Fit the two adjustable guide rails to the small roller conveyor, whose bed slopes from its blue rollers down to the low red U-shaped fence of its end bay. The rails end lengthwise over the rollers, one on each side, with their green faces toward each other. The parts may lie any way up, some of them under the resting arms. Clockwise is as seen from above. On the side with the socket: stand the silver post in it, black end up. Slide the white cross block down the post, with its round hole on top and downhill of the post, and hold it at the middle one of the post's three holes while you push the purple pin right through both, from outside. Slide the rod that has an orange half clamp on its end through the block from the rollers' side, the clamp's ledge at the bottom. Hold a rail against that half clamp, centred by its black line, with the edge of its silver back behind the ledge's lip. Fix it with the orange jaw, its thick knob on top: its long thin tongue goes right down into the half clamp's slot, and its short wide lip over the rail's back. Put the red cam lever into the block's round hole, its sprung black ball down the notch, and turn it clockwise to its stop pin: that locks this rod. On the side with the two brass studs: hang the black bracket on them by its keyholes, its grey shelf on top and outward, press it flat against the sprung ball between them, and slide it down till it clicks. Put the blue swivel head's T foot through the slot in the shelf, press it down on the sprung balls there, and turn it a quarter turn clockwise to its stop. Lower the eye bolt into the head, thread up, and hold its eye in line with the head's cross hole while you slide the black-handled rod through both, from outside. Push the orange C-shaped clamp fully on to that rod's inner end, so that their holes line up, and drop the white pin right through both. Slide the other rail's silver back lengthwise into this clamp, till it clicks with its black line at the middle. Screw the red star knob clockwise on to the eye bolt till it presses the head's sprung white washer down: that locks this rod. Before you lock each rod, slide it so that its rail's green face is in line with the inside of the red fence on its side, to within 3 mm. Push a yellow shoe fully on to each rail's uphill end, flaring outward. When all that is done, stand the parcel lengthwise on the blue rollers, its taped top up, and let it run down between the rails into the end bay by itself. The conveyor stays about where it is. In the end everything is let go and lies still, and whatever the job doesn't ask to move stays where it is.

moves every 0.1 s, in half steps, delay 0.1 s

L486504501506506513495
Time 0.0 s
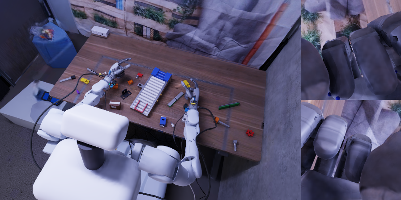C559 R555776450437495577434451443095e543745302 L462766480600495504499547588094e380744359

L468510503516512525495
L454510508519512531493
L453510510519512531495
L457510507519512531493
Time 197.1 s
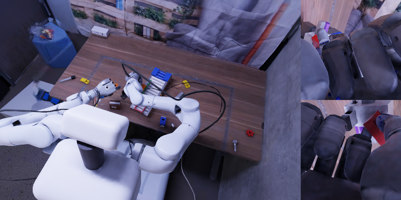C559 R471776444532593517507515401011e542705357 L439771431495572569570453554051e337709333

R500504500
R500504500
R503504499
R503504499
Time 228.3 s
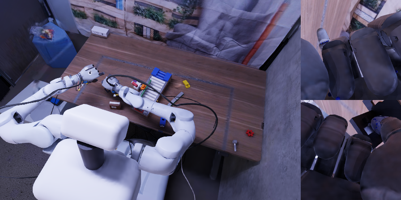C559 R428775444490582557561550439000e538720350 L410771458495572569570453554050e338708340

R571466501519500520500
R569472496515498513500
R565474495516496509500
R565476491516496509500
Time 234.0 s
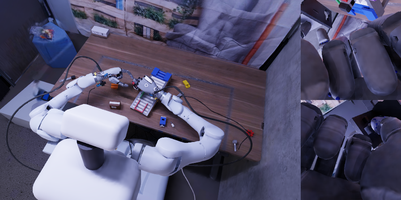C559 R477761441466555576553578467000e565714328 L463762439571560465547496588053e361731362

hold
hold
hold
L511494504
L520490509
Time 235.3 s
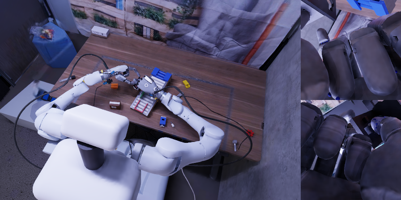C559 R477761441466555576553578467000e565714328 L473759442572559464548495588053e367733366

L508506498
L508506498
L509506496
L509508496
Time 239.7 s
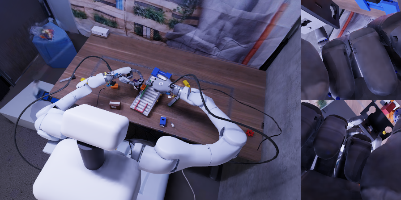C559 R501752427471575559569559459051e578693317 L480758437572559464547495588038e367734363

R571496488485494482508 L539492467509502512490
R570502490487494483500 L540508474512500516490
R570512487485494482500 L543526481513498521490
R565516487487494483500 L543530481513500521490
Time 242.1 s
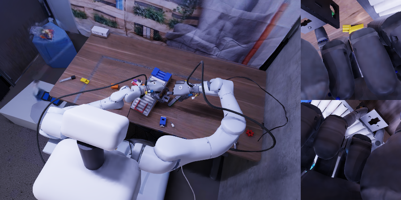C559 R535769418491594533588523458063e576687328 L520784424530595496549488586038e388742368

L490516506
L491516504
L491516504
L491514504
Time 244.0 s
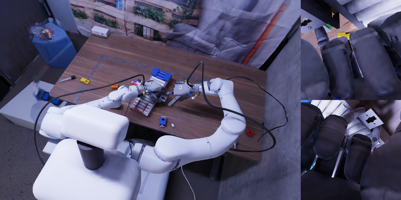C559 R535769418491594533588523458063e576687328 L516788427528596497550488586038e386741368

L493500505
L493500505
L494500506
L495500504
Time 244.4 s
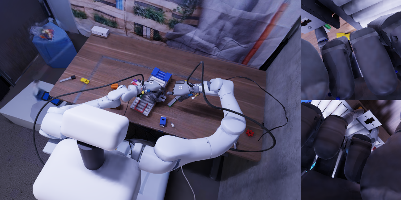C559 R535769418491594533588523458063e576687328 L515788427528596496550488586038e385741368

L496500502
L498500503
L498500503
L498500503
L498500503
L498500503
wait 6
L498502503
L498504503501498503490
L500504504
L501504503
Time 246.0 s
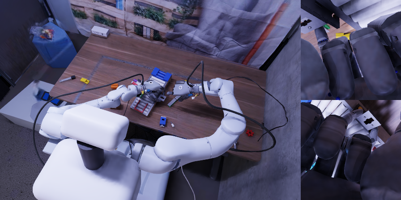C559 R535769418491594533588523458063e576687328 L515788427528596497549488586038e385741368

L499506502
L500506500
L500506500
L499508502
L499506502
L500506500
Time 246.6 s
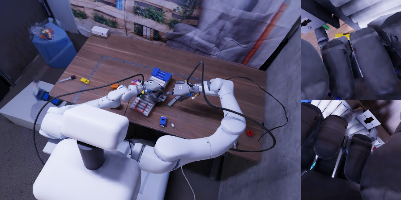C559 R535769418491594533588523458063e576687328 L515788428528596497549488586038e385741368

L500506500
L500506500
L498506499
L498506499
L498506499
L498506499
L498506499
L498506499
L500506500
L500506500
L500506500
L500506500
L500506500
L500506500
L500506500
L500506500
L500506500
L500506500
L500506500
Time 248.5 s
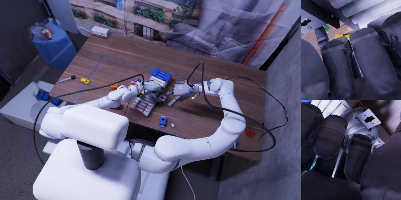C559 R535769418491594533588523458063e576687328 L515789428528596497549488586038e386741368

L500506500
L500506500
L500506500
L500506500
L500506500
L500506500
L498500499
L497496498499500497490
L497498498
hold
L498500499
L498502499
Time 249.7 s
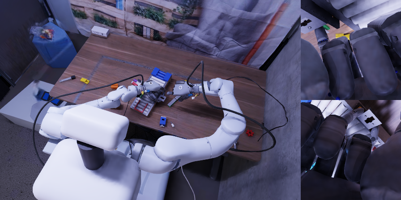C559 R535769418491594533588523458063e576687328 L515789427529596497549488586038e385741368

hold
hold
hold
L498502499
L500502500
hold
L501502503
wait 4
L502502501
L500502500
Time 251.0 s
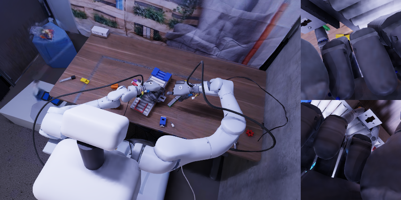C559 R535769418491594533588523458063e576687328 L515789427529596497549488586038e385741368

L500502500
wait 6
L500502500501500503490
L501504503
L501506503
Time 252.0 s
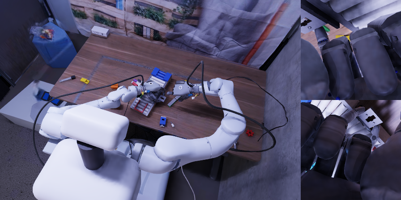C559 R535769418491594533588523458063e576687328 L515790427528596497549488586038e385741368

L501508503
L501504503
hold
hold
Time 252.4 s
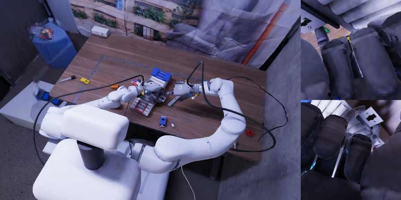C559 R535769418491594533588523458063e576687328 L515791428528596497550488586038e386741368

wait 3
L499502502500500500517
L499502502500500500517
L499502502500500500515
L506496494
L509492492
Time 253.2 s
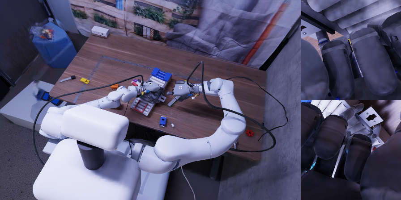C559 R535769418491594533588523458063e576687328 L513792429527596497549489587048e386741368

L509492492
L509492492
L508488491
L507484492
L500480496
L497478498
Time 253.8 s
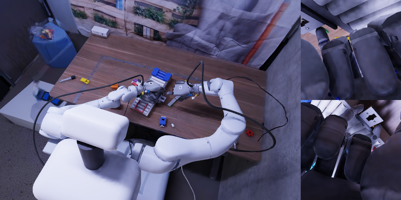C559 R535769418491594533588523458063e576687328 L514790428528596497549488586048e385741368

L493472501
L492468498
L494480499
L499492497
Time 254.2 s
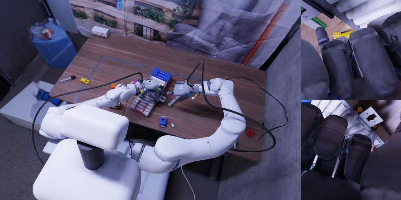C559 R535769418491594533588523458063e576687328 L513785429528596497549488586048e384740369

L500500496
L500500496
L500500496
L500498496
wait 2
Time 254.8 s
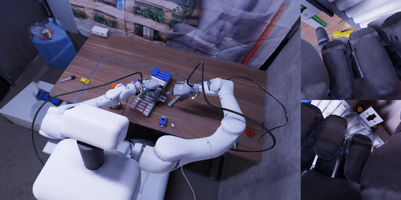C559 R535769418491594533588523458063e576687328 L513785428528596497550488586048e383740369

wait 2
R504488516499510502500
R511476534498520503500
R517460551498528503492
R519454559497534505492
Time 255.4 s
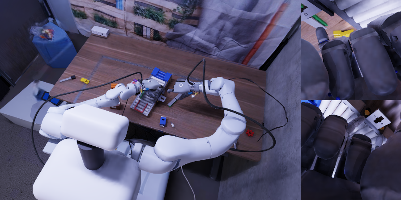C559 R536767421492594532584524452063e576687328 L513785428528596497550488586048e383740369

R520448566499536506491
R522448566500536504495
R516466541501520503500
R508486514
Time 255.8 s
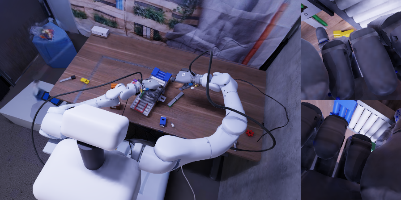C559 R540758434496595531567526431051e576686328 L513785428528596497550488586048e383740369

hold
hold
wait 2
L517494487504510500500
L533488475508522502500
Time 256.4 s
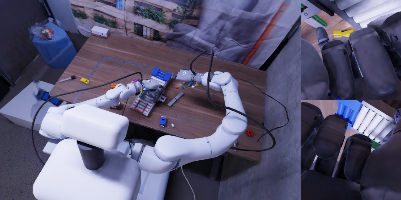C559 R540757435496595532567526430051e576685328 L513785428528596497550488586048e384740369

L545482466511532501505
L548478465513534501505
L544478463513534501500
L541480461512536502500
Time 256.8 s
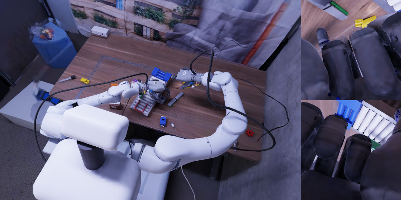C559 R540757435496595532567526430051e576685328 L520782420526597498567483572052e387737375

L533484462510536503500
L529486461510536503500
L519492463511536504506
L515492462511536504506
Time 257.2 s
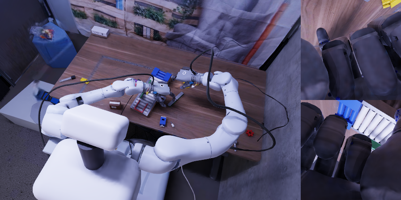C559 R540757435496595532567526430051e576685328 L526780412523597498583481552053e392733382

L506496465509536505500
L501496466508536507500
L490500469508536509500
L485502470508536509500
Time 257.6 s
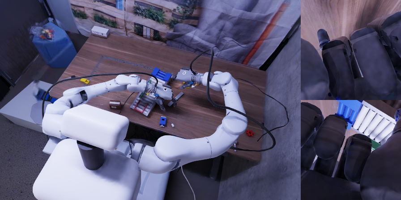C559 R540757435496595532567526430051e576685328 L526780404518598498594483528057e397727388

L474512473507534511500
L468518475506534510500
L463524481505532512500
L463526488505528512500
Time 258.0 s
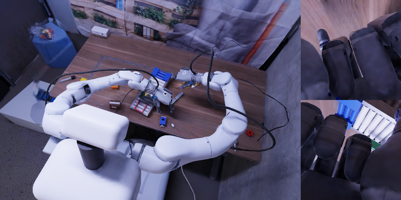C559 R540757435496595532567526430051e576685328 L521782398512599499599488507057e402722393

L472522493504522509500
L478518494501516505500
L481516496501512505500
L483514497501510505500
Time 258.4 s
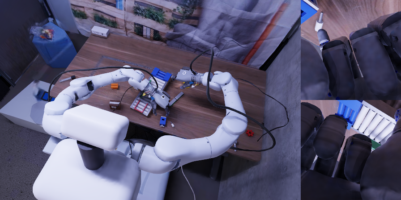C559 R540757435496595532567526430051e576685328 L514788396505600500599495490057e407718396

L489510496501510503500
L490508497501508503500
L490508497501506503500
L490508497501506503500
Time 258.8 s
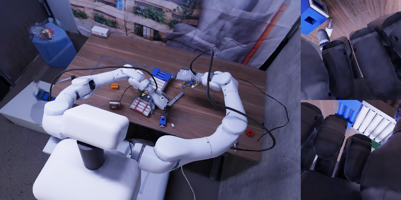C559 R540757435496595532567526430051e576685328 L511790396502600500599498484057e409716397

L489510496501508503500
L493506496501506503500
hold
Le499490506
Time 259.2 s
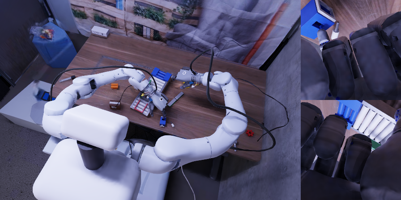C559 R540757435496595532567526430051e576685328 L509791396500600500598500481057e410715398

Le499490506
hold
hold
hold
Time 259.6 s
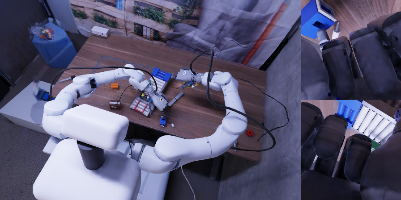C559 R540757435496595532567526430051e576685328 L509791395500600500598500481057e411714398

hold
L517506494500498500496
L536512486
L541520477498498499493
L538524478498500499494
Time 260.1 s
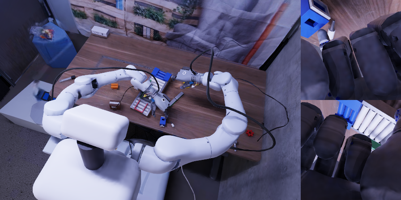C559 R540757435496595532567526430051e576685328 L512792395500600501598500482056e413715398

L522528485
L513528489
L504526493
L501524494
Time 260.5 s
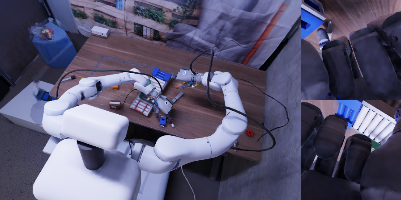C559 R540757435496595532567526430051e576685328 L517797392501600500598499482050e418716396

L502516497
L501512498
L501506498
L499504497
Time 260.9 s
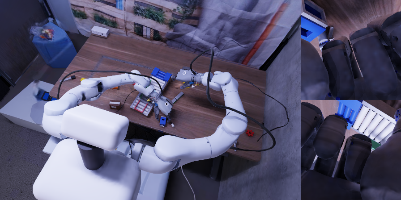C559 R540757435496595532567526430051e576685328 L518800392501600500598499482050e420717395

L499502497500500500460
L499502497500500500460
L499502497500500500470
L498502499500500500470
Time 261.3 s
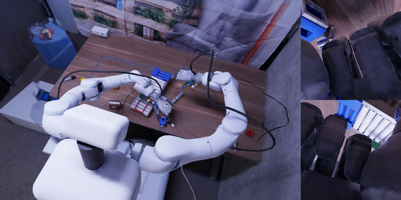C559 R540757435496595532567526430051e576685328 L518800392501600500598499482033e420717395

L498502499500500500470
L500498500
L500496500
L500490500
L500484500
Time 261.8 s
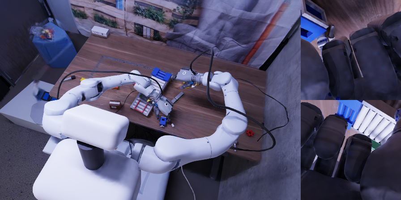C559 R540757435496595532567526430051e576685328 L517800392501600500598499482033e419717395

L500476500
L501472503
L500468504
L500466504
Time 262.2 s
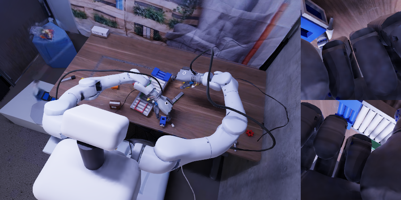C559 R540757435496595532567526430051e576685328 L517796391501600499598499482033e417717396

L501478503
L501492503
hold
hold
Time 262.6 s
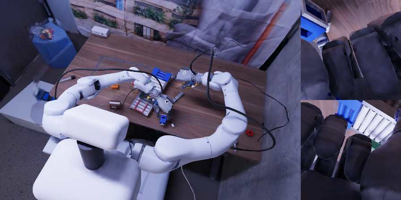C559 R540757435496595532567526430051e576685328 L517792391501600500598499482033e415716397

L500494512515502495490
L499486522529504489490
L498480524534506485490
L496480523534506485490
L497480521533506487490
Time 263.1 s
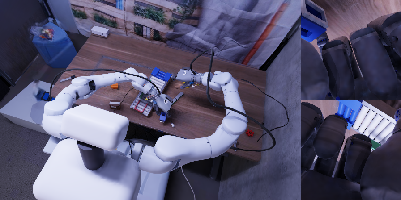C559 R540757435496595532567526430051e576685328 L517790396507598517598496479033e409716397

L496480519533506487490
L498482520534506485490
L496482519534506485490
L495484518533506487490
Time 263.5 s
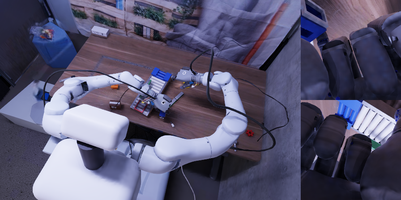C559 R540757435496595532567526430051e576685328 L517787401517590541596493474033e399717396

L496484519533506487490
L496484519533506487490
L496484516533508487490
L496486516533508487490
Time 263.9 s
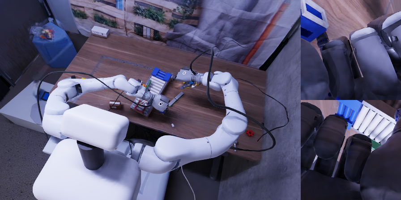C559 R540757435496595532567526430051e576685328 L517782408529572563594491467033e390718394

L496488516533506487490
L494490515531506486490
L492492514530506487490
L493492517532506488490
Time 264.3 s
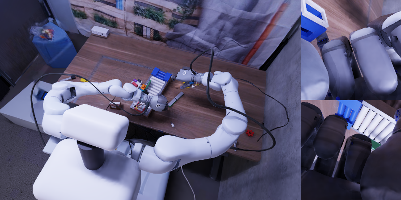C559 R540757435496595532567526430051e576685328 L517779413538551577592491461033e383719391

L496490516532506488490
L494492515532506488490
L494494515532506488490
L494496515530506487490
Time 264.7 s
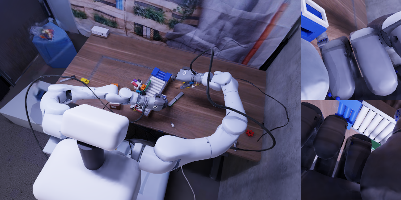C559 R540757435496595532567526430051e576685328 L516775418545526585589493455033e378720388

L496496516530506487490
L494498519532506488490
L494498519532506488490
L493512512519504495490
